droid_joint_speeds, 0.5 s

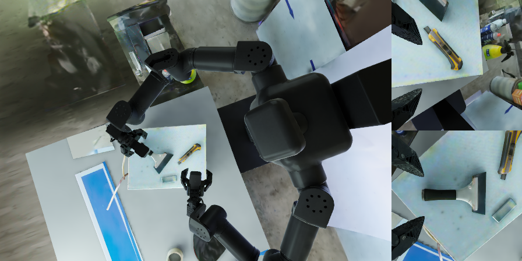R joints -67 -30 70 -64 13 -3 79, 557 -147 262, -1 20 -98, 84 54 10, 83. L joints -67 54 -88 -114 22 24 -57, 322 60 253, -26 -51 -82, -91 41 4, 88. Camera 298 -33 1345, -3 -8 -100, -94 35 0

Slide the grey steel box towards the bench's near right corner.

[0.00, -0.06, 0.03, -0.04, 0.12, 0.00, -0.10, 0.01, 0.12, 0.27, 0.08, -0.31, 0.21, 0.36, 0.42, 0.01]
